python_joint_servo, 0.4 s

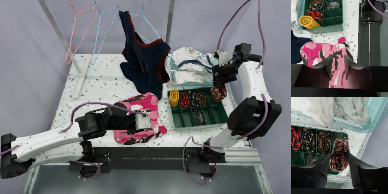R joints -15 96 90 -61 -9 -31, 357 -391 185, 41 5 -91, 29 -95 7, 47. L joints -66 55 43 -19 12 19, 111 13 202, 17 -85 -50, -98 -9 -17, 30. Camera -107 12 854, 48 0 -87, 0 -100 0
right.servo_j([-0.268, 1.680, 1.574, -1.063, -0.165, -0.540])
right.gripper.move(0.047)
left.servo_j([-1.144, 0.954, 0.756, -0.336, 0.202, 0.327])
left.gripper.move(0.030)

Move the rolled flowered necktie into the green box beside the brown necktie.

right.servo_j([-0.256, 1.690, 1.529, -1.019, -0.159, -0.526])
right.gripper.move(0.003)
